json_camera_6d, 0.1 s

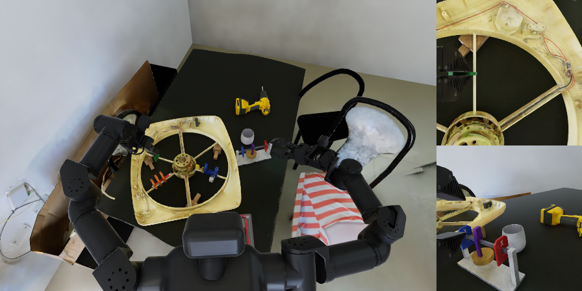R 264 3 1190, -72 -24 65, 25 79 57, 47. L -319 36 1253, 11 35 93, 94 26 -21, 5. Camera 1185, -2 -57 -82
{"right": {"position": [0.264, 0.003, 1.190], "rotation": [0.649, -0.568, 0.506, 0.248, 0.787, 0.565], "gripper": 0.047}, "left": {"position": [-0.319, 0.036, 1.253], "rotation": [0.316, -0.900, 0.299, 0.942, 0.261, -0.209], "gripper": 0.005}}

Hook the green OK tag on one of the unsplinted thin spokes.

{"right": {"position": [0.264, 0.003, 1.190], "rotation": [0.650, -0.568, 0.505, 0.249, 0.787, 0.564], "gripper": 0.048}, "left": {"position": [-0.318, 0.040, 1.257], "rotation": [0.317, -0.900, 0.300, 0.942, 0.262, -0.208], "gripper": 0.000}}
